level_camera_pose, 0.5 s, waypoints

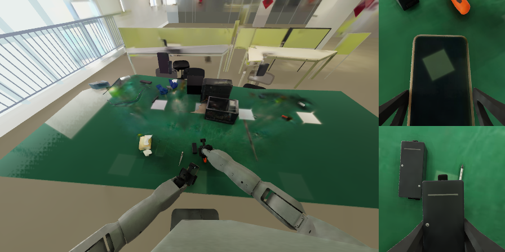R 119 867 412, -6 92 40, 99 0 15, 43. L 7 896 238, 31 82 48, 84 0 -54, 82. Base. Camera 959, 0 78 63, 100 0 0
R530717353494592540599500515043 L502724309531582548584500446082 B500500500

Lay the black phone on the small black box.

R518717366497592540600499509000 L502724309531582548584500446041
